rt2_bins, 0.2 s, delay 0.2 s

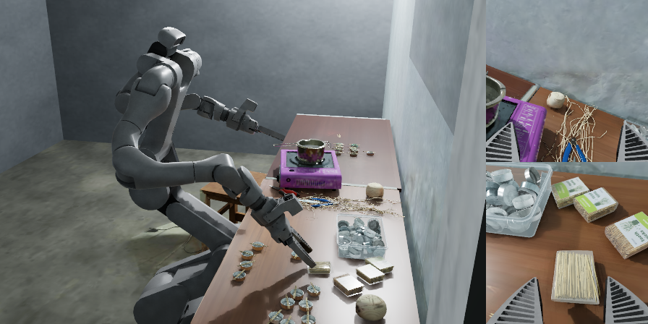R 386 -329 46, 64 14 -75, 20 -98 -1, 76. L 220 258 245, 94 0 -34, 12 -94 32, 119. Base. Camera 456 -1729 866, -19 92 -34, 98 20 0

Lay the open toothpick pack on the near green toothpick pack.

0 135 127 126 128 126 127 91 128 128 128 128 128 128 3 128 128 128
